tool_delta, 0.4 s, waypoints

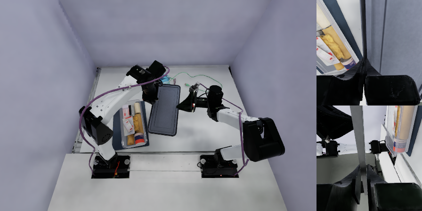R 110 632 368, -98 10 16, 10 99 -1, 9. L -33 624 391, 12 94 31, 98 -7 -16, 2. Camera 846, 0 86 51, 100 0 0

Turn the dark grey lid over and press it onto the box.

R499498502501500499491 L500500501500500500498
